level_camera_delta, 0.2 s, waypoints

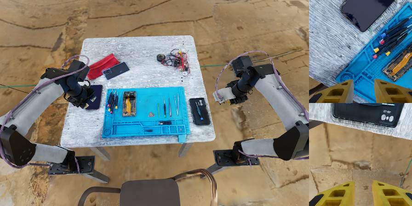R 355 701 422, -3 99 16, -28 -16 95, 19. L -306 706 407, 4 98 18, 66 -16 73, 23. Camera 876, 0 87 49, 100 0 0

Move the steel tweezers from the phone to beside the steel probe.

L489497488498500499501
